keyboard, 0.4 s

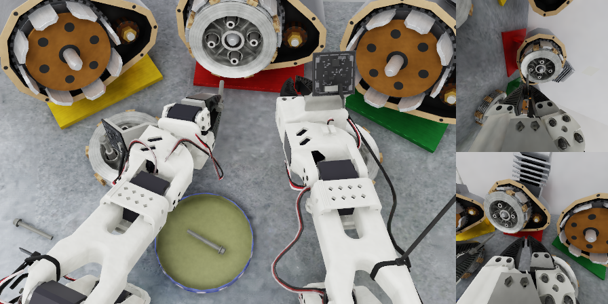R 96 429 290, -8 41 91, 100 1 8, 3. L -10 433 277, 38 30 88, -14 -92 38, 4. Camera 567, 1 91 42, 100 -1 0

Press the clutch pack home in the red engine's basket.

R> a14 f8 w38 i6 q3 j1 x3 L> d9 f20 s46 i2 e21 j35 x4
